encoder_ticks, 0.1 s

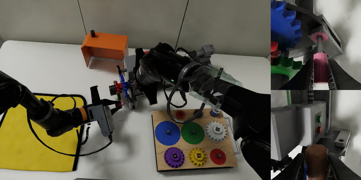R joints 40 105 -78 -13 45 115, 362 -54 160, 36 14 -92, -87 -31 -39, 24. L joints -30 124 -35 25 -59 31, 324 29 54, 53 -72 -44, -82 -31 -47, 13. Camera 6 -54 708, 51 3 -86, 6 -100 0
2507,3239,1162,1901,2561,3361,24,1705,3461,1646,2334,1382,2405,13

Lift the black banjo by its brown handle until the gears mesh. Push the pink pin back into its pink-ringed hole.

2507,3239,1161,1901,2561,3361,24,1706,3460,1647,2334,1382,2405,0
